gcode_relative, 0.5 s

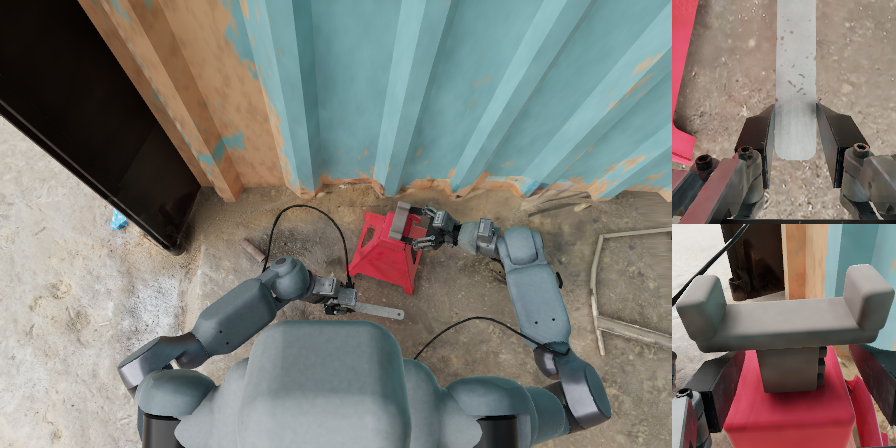R 447 -157 271, 29 90 -33, 95 -31 0, 70. L 268 -51 80, -8 -54 -84, -99 14 0, 27. Camera 46 -10 1537, 30 1 -95, 1 -100 0

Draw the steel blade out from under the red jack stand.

T1 G91 G1 X-21.6 Y-50.9 Z1.8 A-1.6 B0.4 C0.1 S70.6
T2 G91 G1 X0.0 Y0.0 Z0.0 A0.0 B0.0 C0.0 S0.0
